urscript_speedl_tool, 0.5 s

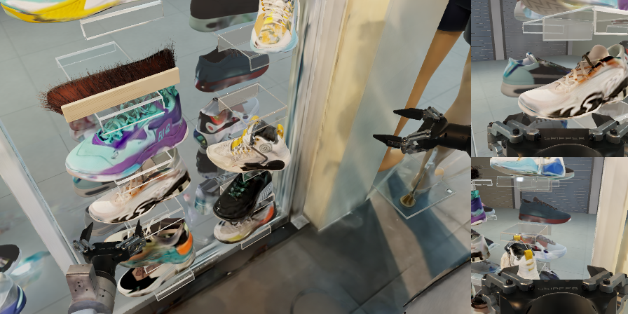R 323 533 642, -75 27 61, 63 -1 78, 103. L -273 718 517, -7 22 97, 100 -1 7, 103. Camera 1294, 0 70 71, 100 0 0

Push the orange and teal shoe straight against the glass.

speedl(in_tool([0.000, 0.000, 0.000, 0.00, 0.00, 0.00]), a=5) # right
rq_move(0) # right
speedl(in_tool([-0.076, 0.044, -0.101, 0.18, -0.05, -0.04]), a=5) # left
rq_move(0) # left
